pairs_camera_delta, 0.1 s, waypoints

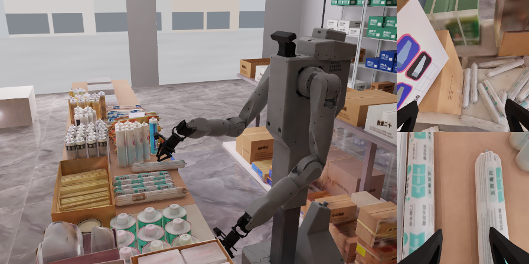R -210 137 1907, -66 74 14, -18 -34 92, 49. L 88 607 1753, -69 71 -12, -33 -16 93, 89. Base. Camera 874, 0 -94 -34

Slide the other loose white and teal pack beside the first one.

R: position x=+5 y=-7 z=+1 rotation rx=+0.0 ry=-2.2 rz=-2.4 grip=+1 | L: rotation rx=+0.1 ry=+0.2 rz=-0.1 | base forward=+0 left=-1 turn_left=+0.0
